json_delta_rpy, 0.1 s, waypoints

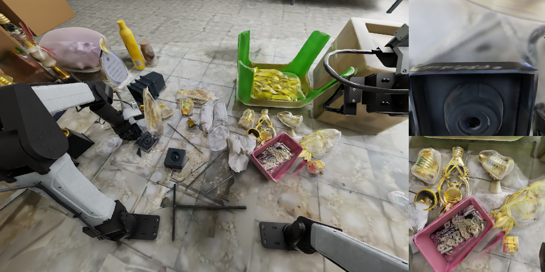R 281 -315 305, 49 0 -87, -1 -100 -1, 98. L 363 378 21, 5 -8 -100, -72 -70 2, 88. Camera 53 4 541, 50 5 -87, 5 -100 -2

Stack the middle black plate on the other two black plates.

{"right": {"position": {"x": -0.1, "y": 0.0, "z": 0.1}}, "left": {"position": {"x": 0.1, "y": -1.1, "z": -6.2}, "rotation": {"roll": 0.4, "pitch": -0.4, "yaw": -0.2}, "grip": 0.71}}
